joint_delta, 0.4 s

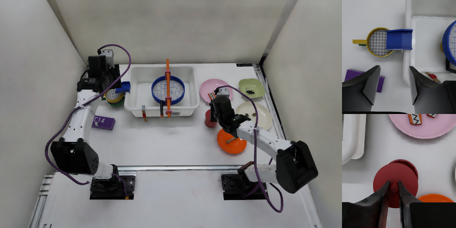R joints 29 71 40 -9 20 16, 317 -184 124, 80 4 -60, 6 -100 1, 12. L joints -2 82 81 -38 -3 -4, 398 296 269, 79 2 -61, 4 -100 3, 46. Camera -201 36 959, 52 0 -85, -1 -100 0

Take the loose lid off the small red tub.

R618395466447492481488 L500500500500500500501
